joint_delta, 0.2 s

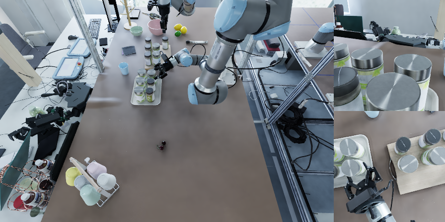R joints 39 -25 106 -134 116 70, 430 -23 371, -1 0 -100, -18 -98 0, 36. L joints -15 -135 -80 -78 -38 -113, 524 114 73, 83 38 -42, 41 -91 0, 79. Camera 363 1110 1018, 3 -57 -82, -100 -4 -1

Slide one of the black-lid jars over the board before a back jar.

R503495515490498448499 L495506462527497506501
